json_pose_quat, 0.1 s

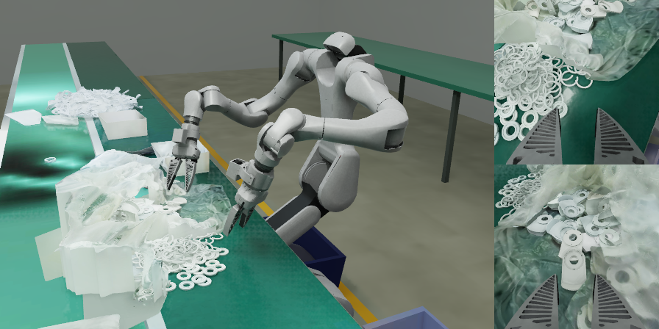R 579 -101 61, 35 44 -83, 77 -64 -2, 65. L 496 298 72, 24 -33 -91, -85 -53 -3, 66. Camera 968 1682 810, -33 -88 -34, -94 35 0
{"right": {"position": [0.579, -0.101, 0.061], "rotation": [0.132, -0.866, -0.404, -0.263], "gripper": 0.065}, "left": {"position": [0.496, 0.298, 0.072], "rotation": [0.090, 0.855, -0.475, 0.189], "gripper": 0.066}}

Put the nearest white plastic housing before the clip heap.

{"right": {"position": [0.578, -0.100, 0.062], "gripper": 0.064}, "left": {"position": [0.525, 0.312, 0.102], "rotation": [0.072, 0.826, -0.549, 0.104]}}
